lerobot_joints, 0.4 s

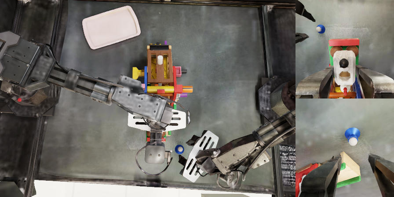R joints 35 15 14 -17 55 -107, -196 -95 81, 12 23 -97, -87 50 1, 40. L joints -15 25 -20 1 86 70, -120 8 161, 1 1 -100, -3 100 1, 38. Camera -225 26 863, 25 2 -97, 5 -100 0
{"right_j1.pos": 35.2, "right_j2.pos": 14.5, "right_j3.pos": 14.2, "right_j4.pos": -16.9, "right_j5.pos": 55.4, "right_j6.pos": -106.6, "right_grip.pos": 63, "left_j1.pos": -15.0, "left_j2.pos": 24.9, "left_j3.pos": -20.1, "left_j4.pos": 0.7, "left_j5.pos": 85.8, "left_j6.pos": 70.4, "left_grip.pos": 61}

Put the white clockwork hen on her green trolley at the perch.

{"right_j1.pos": 35.2, "right_j2.pos": 14.7, "right_j3.pos": 14.1, "right_j4.pos": -16.9, "right_j5.pos": 55.3, "right_j6.pos": -106.6, "right_grip.pos": 64, "left_j1.pos": -13.3, "left_j2.pos": 25.7, "left_j3.pos": -14.8, "left_j4.pos": 0.9, "left_j5.pos": 78.8, "left_j6.pos": 71.0, "left_grip.pos": 0}
